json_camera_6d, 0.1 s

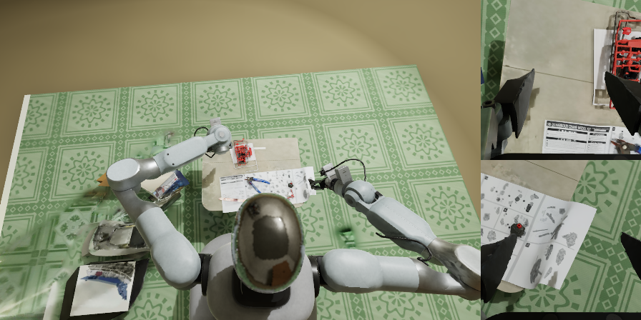R 347 70 1250, -24 -17 96, 90 -40 15, 88. L -95 -53 1329, -5 12 99, 98 -20 7, 61. Camera 1340, -1 -37 -93
{"right": {"position": [0.347, 0.070, 1.250], "rotation": [-0.360, -0.899, -0.249, 0.902, -0.403, 0.154], "gripper": 0.088}, "left": {"position": [-0.095, -0.053, 1.329], "rotation": [-0.202, -0.974, 0.103, 0.978, -0.195, 0.073], "gripper": 0.061}}

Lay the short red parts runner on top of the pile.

{"right": {"position": [0.347, 0.070, 1.250], "rotation": [-0.359, -0.900, -0.248, 0.903, -0.402, 0.153], "gripper": 0.088}, "left": {"position": [-0.111, -0.053, 1.320], "rotation": [-0.200, -0.974, 0.102, 0.979, -0.194, 0.069], "gripper": 0.061}}
